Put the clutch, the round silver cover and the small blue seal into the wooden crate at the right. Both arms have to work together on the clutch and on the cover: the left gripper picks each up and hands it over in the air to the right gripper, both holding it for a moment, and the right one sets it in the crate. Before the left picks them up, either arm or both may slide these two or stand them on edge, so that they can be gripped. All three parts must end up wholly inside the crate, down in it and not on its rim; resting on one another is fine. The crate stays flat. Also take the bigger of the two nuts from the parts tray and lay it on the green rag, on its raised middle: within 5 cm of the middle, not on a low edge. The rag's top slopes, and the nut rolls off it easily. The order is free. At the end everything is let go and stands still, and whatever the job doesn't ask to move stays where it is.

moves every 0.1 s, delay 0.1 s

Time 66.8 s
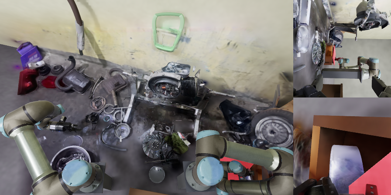C559 R698866292561579492422562509051 L368823369600500493500400500087

R503502499500500500510
R503504499500500500516
R502505499500500500512
R498507501500500501521
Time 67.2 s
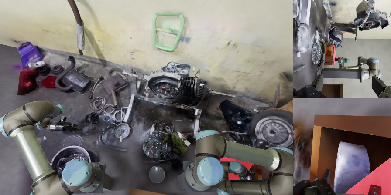C559 R699866292561579492422562510068 L368823369600500493500400500087

R494506501500500500512
R489509502500500501512
R487511502
R488512502
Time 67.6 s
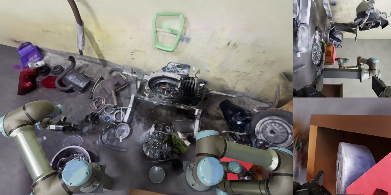C559 R697868292561579492422562510086 L368823369600500493500400500087

R488511502
R488512502
R486513502
R490510501
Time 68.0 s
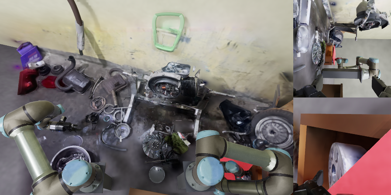C559 R693872293561579492422561510088 L368823369600500493500400500087

R489509501
R489509501
R487511502
R487509502
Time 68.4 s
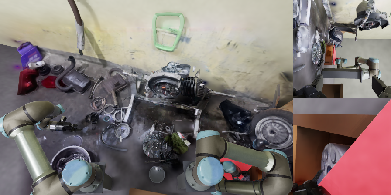C559 R690875293561579492422561510088 L368823369600500493500400500087

R486508502
R484505502
R483503503
R484501503
